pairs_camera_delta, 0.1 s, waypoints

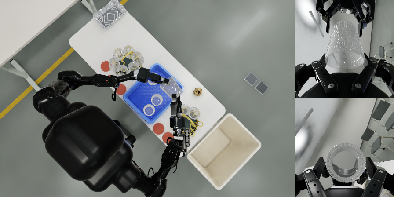R 139 -23 945, -5 -100 -2, 34 -4 94, 81. L 107 -77 958, 92 31 -23, 21 7 97, 80. Camera 1388, 0 -13 -99

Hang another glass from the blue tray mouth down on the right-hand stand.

R: position x=+0 y=-4 z=+1 rotation rx=+0.2 ry=+0.2 rz=+0.2 grip=+1 | L: position x=+0 y=+0 z=+1 rotation rx=-0.1 ry=+0.1 rz=+0.0 grip=-20
